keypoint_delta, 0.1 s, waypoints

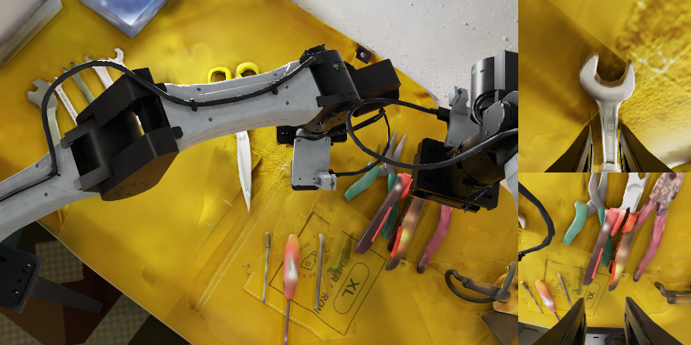R 327 689 181, -1 100 0, 97 1 -23, 35. L 192 830 307, 9 98 15, -99 10 -5, 24. Camera 845, 14 95 27, 99 -14 0

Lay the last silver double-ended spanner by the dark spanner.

R500500500495501500504501499 L497503500505500500496501501
